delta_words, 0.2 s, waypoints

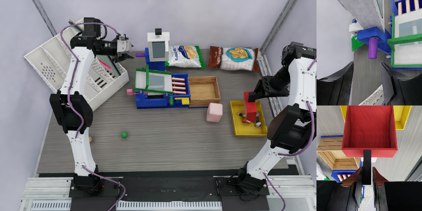R 383 752 463, -9 100 3, -5 2 -100, 14. L -131 693 654, 86 42 28, 4 51 -86, 44. Camera 964, -2 87 49, 100 2 0

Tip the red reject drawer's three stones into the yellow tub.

R left 9 down 1 near 1 tipnear 1 tipleft 3 close 14 L down 1 tipaway 0 open 2
